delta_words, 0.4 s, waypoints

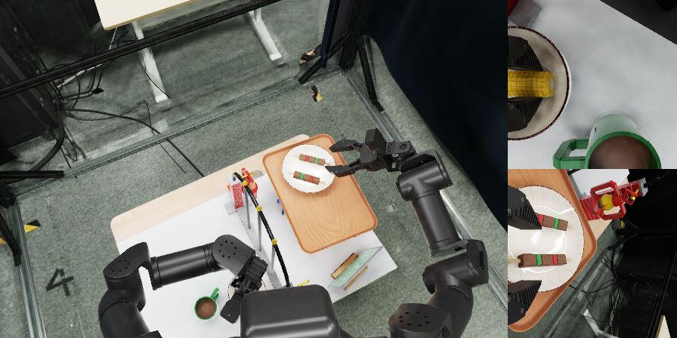R 220 1177 604, -76 60 23, 28 -2 96, 65. L -50 1329 214, -1 100 1, -84 -1 54, 31. Camera 1359, -2 90 44, 100 2 0

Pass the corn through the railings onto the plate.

R left 76 up 32 near 72 tipnear 1 ccw 14 tipright 13 open 2 L left 3 up 67 away 18 ccw 8 tipright 6 close 31
